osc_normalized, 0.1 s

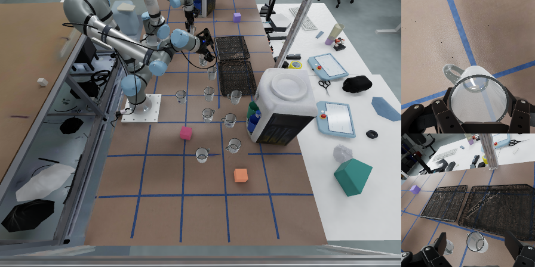R 486 -172 312, 54 54 -64, 36 -84 -41, 87. L 319 489 64, 0 1 -100, -34 -94 -1, 73. Camera 432 -1123 1004, -2 48 -88, 100 0 -2

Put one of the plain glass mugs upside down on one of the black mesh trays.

[0.005, 0.031, -0.016, 0.042, -0.073, 0.013, -0.99, 0.001, 0.000, 0.038, 0.000, 0.000, 0.000, 0.24]
